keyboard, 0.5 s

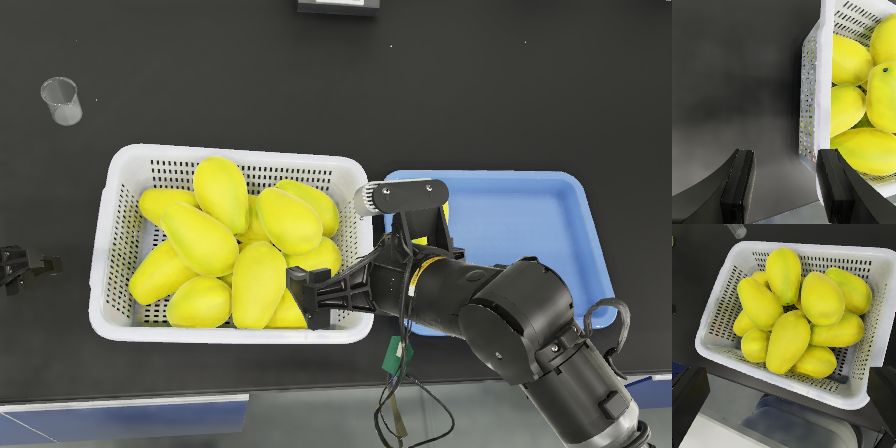R 103 573 225, -41 79 45, 89 26 37, 92. L -235 719 260, 45 80 41, 86 -51 4, 39. Camera 859, 14 89 43, 99 -16 0

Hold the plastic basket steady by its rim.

R> d1 x1 L> x1
